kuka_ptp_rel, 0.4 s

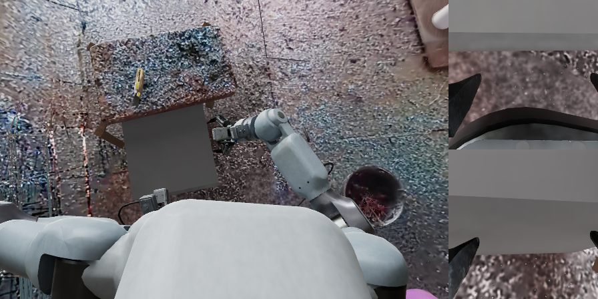R joints -52 72 -9 85 -31 -1 -62, 346 85 136, 0 67 -75, 94 25 23, 101. L joints 58 -24 63 -127 -84 -25 -56, 102 193 142, 33 -7 -94, 26 -95 16, 101. Camera 109 14 1202, 18 1 -98, 7 -100 0

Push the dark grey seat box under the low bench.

R: PTP_REL {A1 1.02, A2 -0.82, A3 -2.29, A4 -0.44, A5 2.18, A6 -0.52, A7 1.84}
L: GRIP(101.3)
